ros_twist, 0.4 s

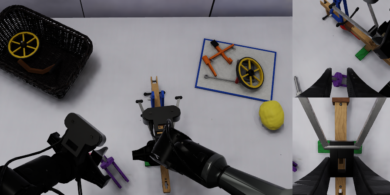R 251 -26 111, 26 1 -97, 12 -99 3, 26. L 232 117 200, 50 -40 -76, -62 -78 0, 18. Camera 28 14 931, 40 0 -92, 1 -100 0

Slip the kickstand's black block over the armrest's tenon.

right_twist: {linear: {x: 0.003, y: 0.003, z: -0.015}, angular: {x: -0.01, y: 0.01, z: -0.02}}
right_gripper: {position: 0.000}
left_twist: {linear: {x: 0.000, y: 0.000, z: 0.000}, angular: {x: 0.00, y: 0.00, z: 0.00}}
left_gripper: {position: 0.018}
